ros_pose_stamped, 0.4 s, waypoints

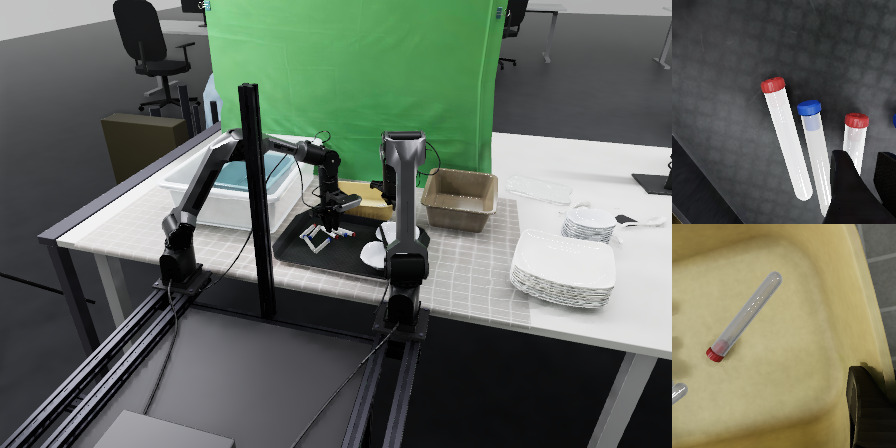R 446 -191 57, 33 -1 -94, -18 -98 -6, 8. L 296 -33 33, -6 -8 -99, -82 57 1, 18. Camera -906 -398 774, 83 24 -50, 28 -96 0
right_pose: {position: {x: 0.4463, y: -0.1913, z: 0.0572}, orientation: {x: -0.981, y: 0.096, z: -0.169, w: 0.012}}
right_gripper: {position: 0.0076}
left_pose: {position: {x: 0.2957, y: -0.0325, z: 0.0334}, orientation: {x: 0.461, y: -0.886, z: 0.020, w: 0.047}}
left_gripper: {position: 0.0185}

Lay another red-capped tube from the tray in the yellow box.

right_pose: {position: {x: 0.4465, y: -0.1915, z: 0.0570}, orientation: {x: -0.981, y: 0.096, z: -0.169, w: 0.012}}
right_gripper: {position: 0.0019}
left_pose: {position: {x: 0.2930, y: -0.0351, z: 0.0189}, orientation: {x: 0.458, y: -0.888, z: 0.013, w: 0.045}}
left_gripper: {position: 0.0180}
